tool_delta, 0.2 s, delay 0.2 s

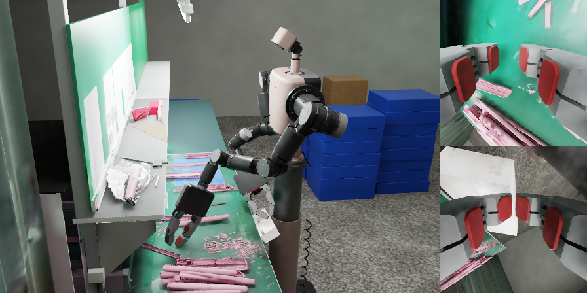R 234 1012 1782, 40 65 -65, 87 -48 6, 9. L -197 1005 1546, -44 85 -29, 73 53 44, 40. Camera 1027, 0 34 94, 100 0 0

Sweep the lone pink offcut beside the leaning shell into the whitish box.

R500500500500500500499 L500504498500500500500
